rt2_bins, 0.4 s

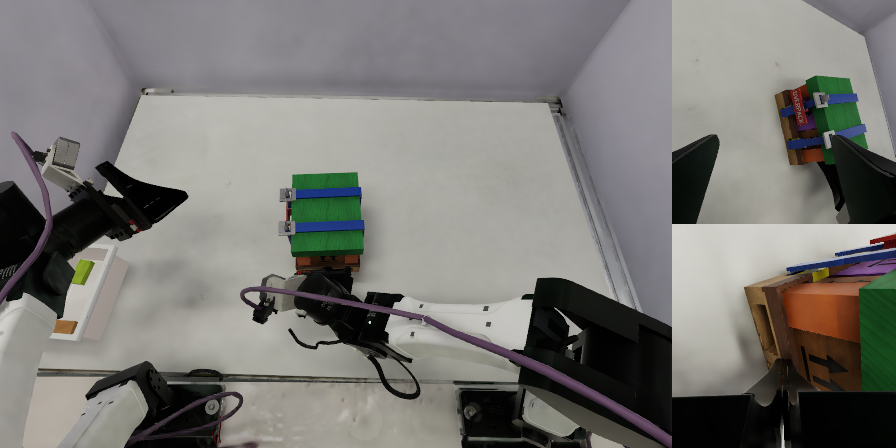R 239 32 45, 64 43 -63, 74 -13 66, 0. L 299 293 212, 84 -45 -30, -16 -74 65, 92. Camera 9 3 706, 45 1 -89, 2 -100 -1

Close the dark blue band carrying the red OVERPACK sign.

0 116 113 163 136 139 121 255 128 128 128 128 128 128 0
